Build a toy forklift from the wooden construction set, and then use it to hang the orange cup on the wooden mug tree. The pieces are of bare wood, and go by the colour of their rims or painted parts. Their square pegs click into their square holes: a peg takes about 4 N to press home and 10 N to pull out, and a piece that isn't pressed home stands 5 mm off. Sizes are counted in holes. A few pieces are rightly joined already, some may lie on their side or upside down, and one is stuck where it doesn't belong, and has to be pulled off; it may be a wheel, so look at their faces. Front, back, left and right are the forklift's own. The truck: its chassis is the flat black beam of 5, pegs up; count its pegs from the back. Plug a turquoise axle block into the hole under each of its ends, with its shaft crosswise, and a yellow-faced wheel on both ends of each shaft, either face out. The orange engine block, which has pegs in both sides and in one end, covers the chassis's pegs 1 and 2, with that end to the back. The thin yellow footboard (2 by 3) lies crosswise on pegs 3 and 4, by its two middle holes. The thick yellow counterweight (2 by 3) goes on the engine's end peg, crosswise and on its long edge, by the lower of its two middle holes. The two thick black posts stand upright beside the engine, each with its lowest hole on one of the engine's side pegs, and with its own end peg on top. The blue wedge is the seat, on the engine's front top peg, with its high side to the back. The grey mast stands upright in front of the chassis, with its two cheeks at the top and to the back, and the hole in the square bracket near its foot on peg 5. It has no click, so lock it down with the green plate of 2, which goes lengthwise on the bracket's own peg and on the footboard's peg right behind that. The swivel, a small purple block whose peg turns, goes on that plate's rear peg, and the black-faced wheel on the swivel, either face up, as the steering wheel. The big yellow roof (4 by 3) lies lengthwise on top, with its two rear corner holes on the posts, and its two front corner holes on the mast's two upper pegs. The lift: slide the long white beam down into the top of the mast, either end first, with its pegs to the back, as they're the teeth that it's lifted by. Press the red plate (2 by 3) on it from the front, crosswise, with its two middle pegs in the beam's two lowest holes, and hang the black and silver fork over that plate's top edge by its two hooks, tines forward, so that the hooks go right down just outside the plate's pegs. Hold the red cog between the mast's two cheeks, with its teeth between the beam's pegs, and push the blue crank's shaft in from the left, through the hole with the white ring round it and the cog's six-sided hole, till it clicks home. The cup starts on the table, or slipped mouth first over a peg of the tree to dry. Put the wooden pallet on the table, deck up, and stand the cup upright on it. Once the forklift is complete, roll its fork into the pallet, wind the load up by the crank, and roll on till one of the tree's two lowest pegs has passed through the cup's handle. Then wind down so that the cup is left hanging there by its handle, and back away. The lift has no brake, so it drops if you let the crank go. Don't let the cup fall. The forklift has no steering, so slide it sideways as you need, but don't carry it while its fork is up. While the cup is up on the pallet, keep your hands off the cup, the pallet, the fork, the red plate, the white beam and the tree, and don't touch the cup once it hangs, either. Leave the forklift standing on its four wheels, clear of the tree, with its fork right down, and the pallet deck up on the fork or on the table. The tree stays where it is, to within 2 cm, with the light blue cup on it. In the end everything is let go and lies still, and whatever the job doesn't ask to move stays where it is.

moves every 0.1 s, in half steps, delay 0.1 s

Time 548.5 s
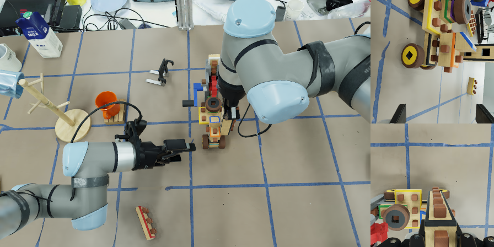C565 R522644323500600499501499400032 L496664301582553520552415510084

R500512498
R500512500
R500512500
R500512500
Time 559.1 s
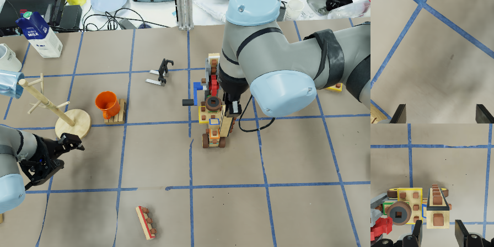C565 R522638323499600500501500400044 L401676303518597514426523436084

L413486435466394506500
L417484433468396506500
L421484433470398508500
L425482431472400508500
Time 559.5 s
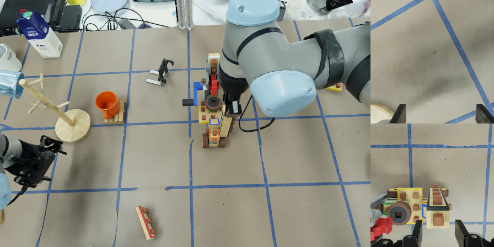C565 R522638323499600500501500400044 L390675295512599507461511408084

L429482429472400510500
L433480429474402512500
L437480429474406512500
L441478429476408514500
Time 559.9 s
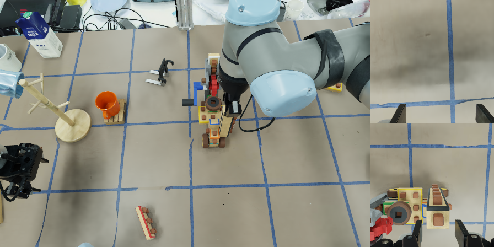C565 R522638323499600500501500400044 L382673286507600499502498400084

L443478431478412514500
L447478431478414516500
L451478432480418516500
L455478432480420516500
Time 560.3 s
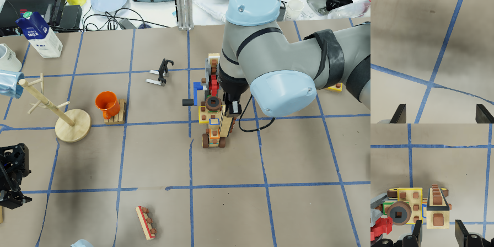C565 R522638323499600500501500400044 L375671278503600490539490408084

L459478434482424516500
L463476438482428516500
L465478440484432516500
L469478442484436516500
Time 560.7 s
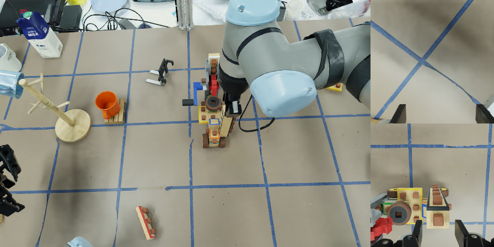C565 R522638323499600500501500400044 L370668270500599483566487426084

L471478446486440516500
L473480448486444516500
L478480452488448516500
L480482456488452514500
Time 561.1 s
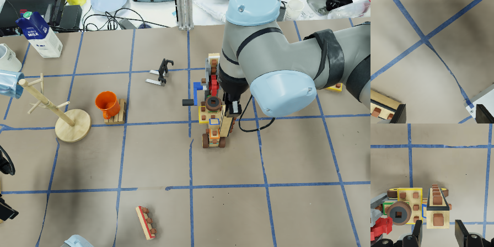C565 R522638323499600500501500400044 L367666264499597477584488447084

L482482460490458514500
L484484464490462512500
L486486468492466510500
L488488474494472510500
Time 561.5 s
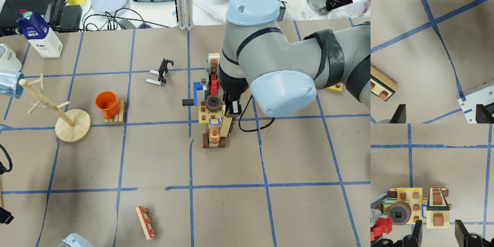C565 R522638323499600500501500400044 L365664259498596472593491463084

L490490478494476508500
L492490484496482506500
L494492488496488504500
L496494492498492502500
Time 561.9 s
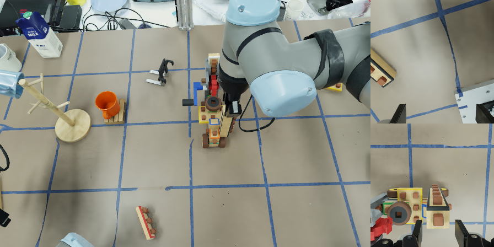C565 R522638323499600500501500400044 L364663256498595470596493474084

L498496496
L498498498
hold
hold
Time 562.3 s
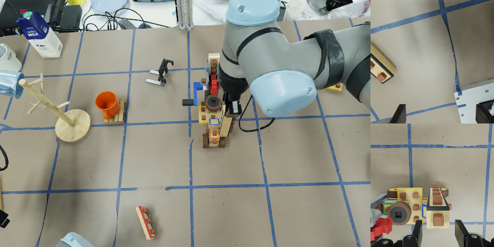C565 R522638323499600500501500400044 L363662255498595469597494476084

hold
L490502502498494502500
L470510510494482502500
L442524523488464502500
L408546535482444502500
L382572541476428502500
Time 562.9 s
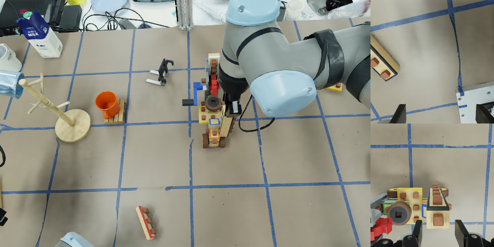C565 R522638323499600500501500400044 L360663256500594467598494483084

L366596543470420504500
L364614539468418506500
L378618531470426506500
L406602521476442506500
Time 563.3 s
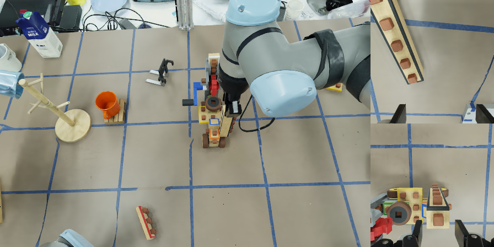C565 R522638323499600500501500400044 L345673261511590458599496515084

L438574513482462504500
L464546506490478502500
L482526504494488500500
L492514502498494500500
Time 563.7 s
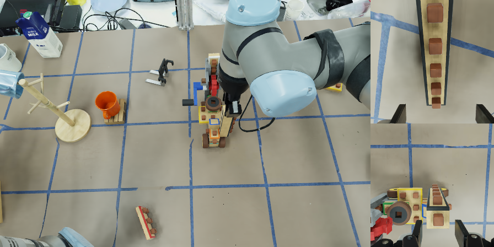C565 R522638323499600500501500400044 L336682263517587454594500534084

L496508500
L498504500
hold
hold
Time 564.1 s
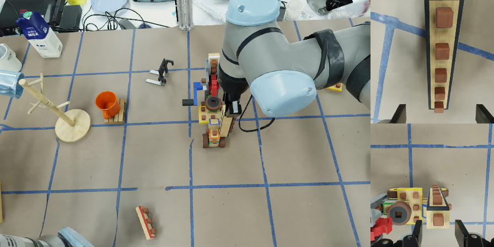C565 R522638323499600500501500400044 L335684263518587453593500536084

hold
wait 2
L502506496500500500465
L504512492500500500465
L506518486500500500465
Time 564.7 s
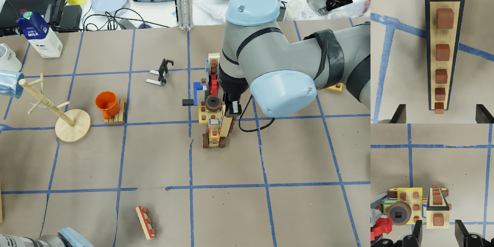C565 R522638323499600500501500400044 L335684263518587454593500536084

L508524482
L508524482498500500472
L508524482498502500489
L506520486
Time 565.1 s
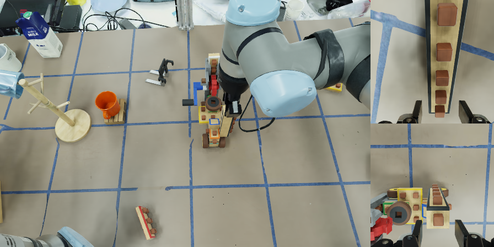C565 R522638323499600500501500400044 L336686262518587454593500536049

L506518486
L506518488
L506516488
L506516490
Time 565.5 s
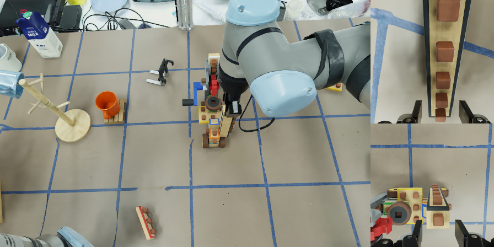C565 R522638323499600500501500400044 L336688260518587453593500536049

L504514490
L504514490
L504512492
L504512492
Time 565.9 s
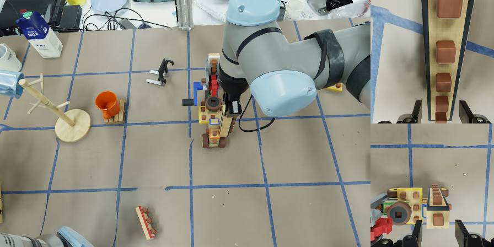C565 R522638323499600500501500400044 L337690259518587453593500536049

L504510492
L504510492
L504510494
L504510494
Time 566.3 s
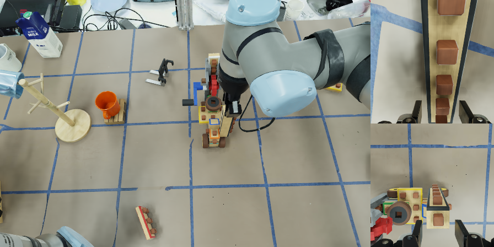C565 R522638323499600500501500400044 L337691259518587453593500536049

L504508494
L502508494
L502508494
L502508494
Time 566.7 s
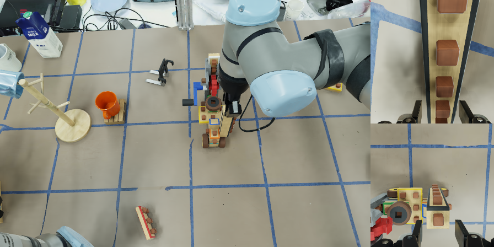C565 R522638323499600500501500400044 L337692258518587453593500536049

L504508494
L504508494
L504508494
L502506494
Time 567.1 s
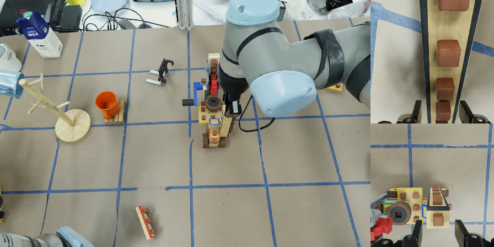C565 R522638323499600500501500400044 L337693258518587453593500536049

L502504496
L502502496
L502502498
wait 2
L502502498500500500460
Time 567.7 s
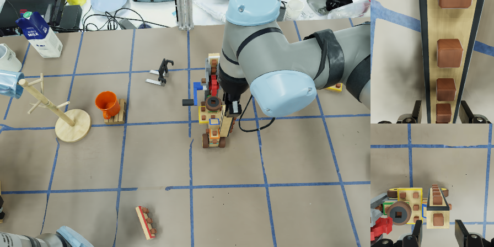C565 R522638323499600500501500400044 L337694258518587453593500536049

L500500498500500500460
L500500500500500500460
hold
L500500500500500500460
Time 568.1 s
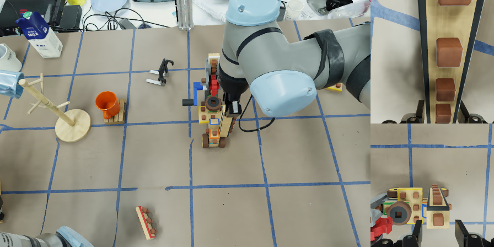C565 R522638323499600500501500400044 L338694257518586453593500536037

L500500500500500500468
L500500500500500500468
L500500500500500500468
hold
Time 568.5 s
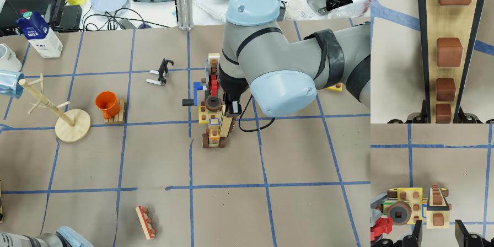C565 R522638323499600500501500400044 L338694257518586453593500536032

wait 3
L500464502
L498428502
L498428502
L496440504
L498464502
L498480502
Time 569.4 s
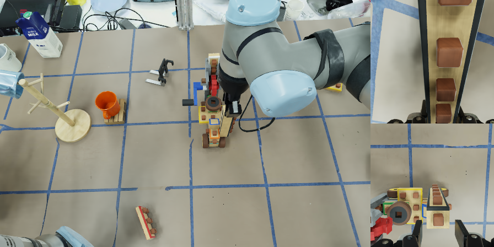C565 R522638323499600500501500400044 L338687257518586453593500536032

L498490502
L498494502
L498496502
hold
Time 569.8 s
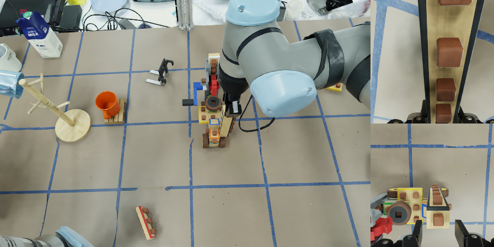C565 R522638323499600500501500400044 L338685257518586453593500536032

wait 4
R520500500500500502500
R568502501498500508500
R632502499496500514500
R688502490496500522500
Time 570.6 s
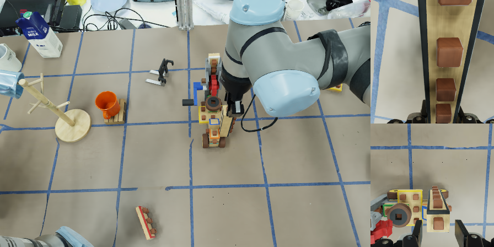C565 R525638323498600499501499400044 L337685258518587453593500536032

R720504480498500526500
R716506470502500528500
R676506468504500524500
R620504475504500516500
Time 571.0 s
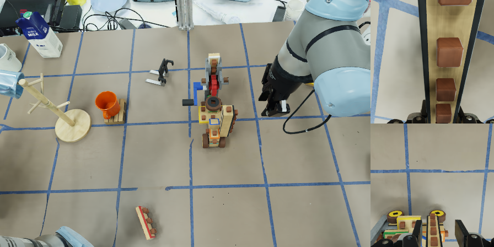C565 R549638322489599498501498400044 L337685258518587453593500536032

R572502481502500510500
R536502490
R518500494
R508500496
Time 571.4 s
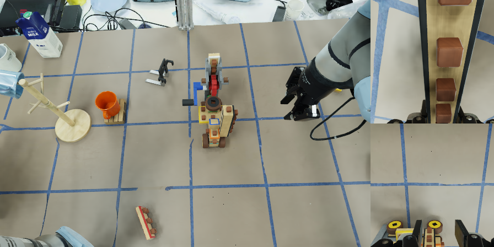C565 R561639320483599500501500400044 L337685258518586453593500536032

R504500498
hold
hold
hold
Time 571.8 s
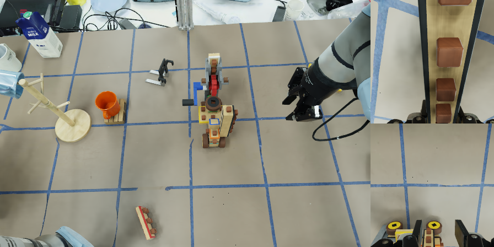C565 R561639319483598499501500400044 L337685258518586453593500536032

R480520506500500506500
R438564521502500520500
R382618533502500540500
R334662536501500556500
R314674526499500564500
R334648512499500556500
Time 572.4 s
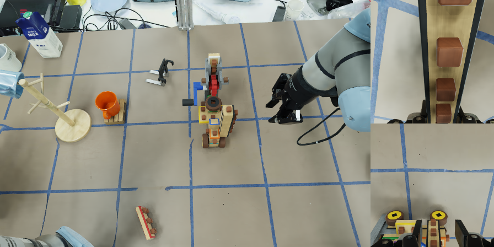C565 R550650323469595500501501400044 L337685258518586453593500536032

R380604501498500540500
R426562497498500524500
R460532496498500514500
R480516498500500506500
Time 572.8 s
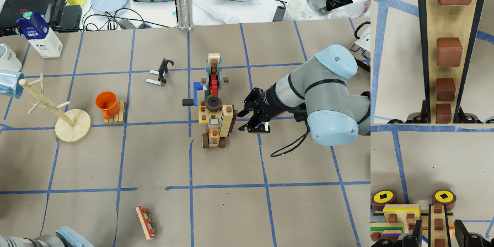C565 R534665324452588500501500400044 L337685258518586453593500536032

R490508500
R496506500
R498504500
hold
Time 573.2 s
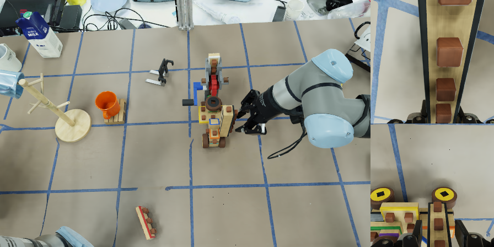C565 R532666323450587500501500400044 L337685258518586453593500536032

hold
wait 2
R498506500
R494512500
R490518500
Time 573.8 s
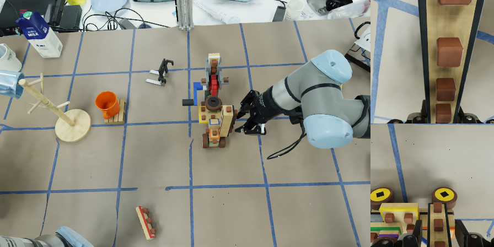C565 R532667323450587500501500400044 L337685258518586453593500536032

R486522498
R486522498
R488520498
R488518500
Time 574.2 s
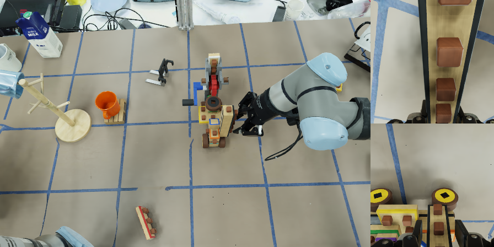C565 R531669323450587500501500400044 L337685258518586453593500536032

R490518500
R490516500
R492516500
R492514500
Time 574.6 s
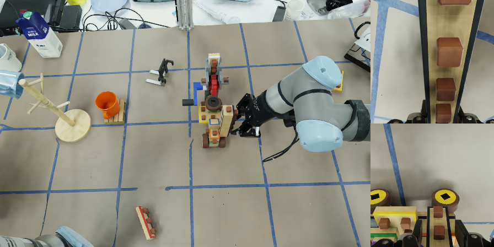C565 R529671323450587500501500400044 L337685258518586453593500536032

R492512500
R494512500
R494510500
R494510500
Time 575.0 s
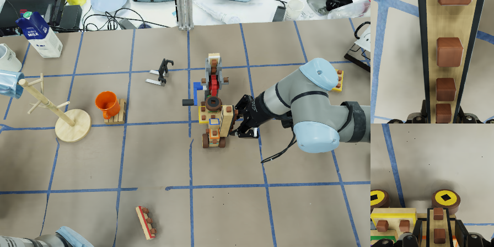C565 R528673323450587500501500400044 L337685258518586453593500536032

R494508500
R494508500
R496508500
R496508500
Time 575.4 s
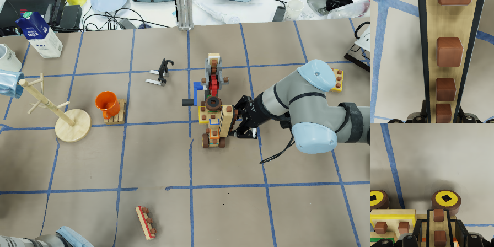C565 R528674323450587500501500400044 L337685258518586453593500536032

R496508500
R496508500
R496508500
R496506500
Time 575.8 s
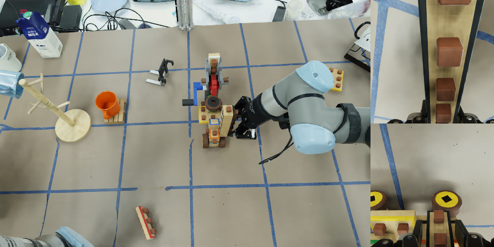C565 R527675323450587500501500400044 L337685258518586453593500536032

R496506500
R496506500
R496504500
R498504500
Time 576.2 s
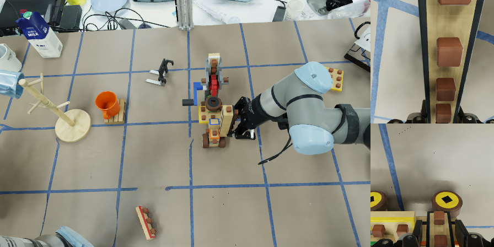C565 R527675323450587500501500400044 L337685258518586453593500536032

hold
hold
hold
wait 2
R500498500500502502460
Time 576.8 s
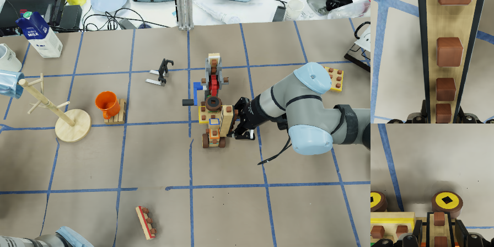C565 R527676323450587500501500400044 L337685258518586453593500536032

R500498500500502502460
R500498500500502500460
hold
R500498500500500500464
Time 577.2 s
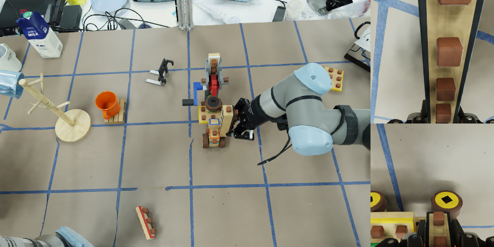C565 R527676323450586500500500400034 L337685258518586453593500536032

R500498500500500500469
R500498500500500500469
R500500500500500500469
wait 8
L518500510506504498490
L566500537518516492490
L639498575538534484490
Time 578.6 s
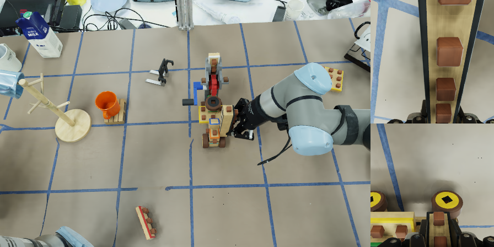C565 R527676323450587500500500400032 L338685258518587454594500535032

L719498606558556475490
L693498590550550477490
L743496596562562473490
L775492585570572469490
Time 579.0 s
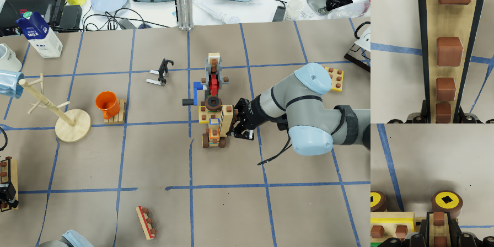C565 R527676323450587500500500400032 L358684268518593467598487517032

L727494564558560475490
L745492551562566471490
L730490536558562473490
L696492522550554477490
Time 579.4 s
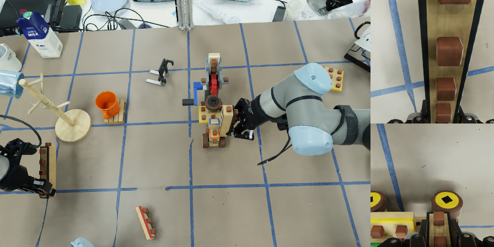C565 R527676323450587500500500400032 L387683277523597487596476486032

L642494513536538484490
L588496505522524490490
L548498502510514494490
L524500500504506498490
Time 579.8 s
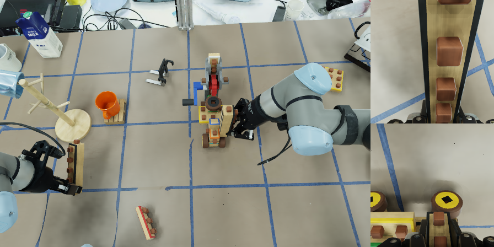C565 R527676323450587500500500400032 L406682280529596498590473465032

L512500500
L506502498
hold
hold
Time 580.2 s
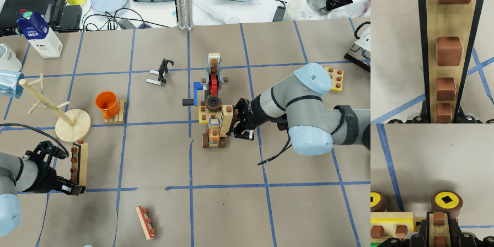C565 R527676323450587500500500400032 L408682280529596499589473463032

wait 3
L506498512504504498490
L528498544512514492490
L567496589526530484490
L617492641542548474490
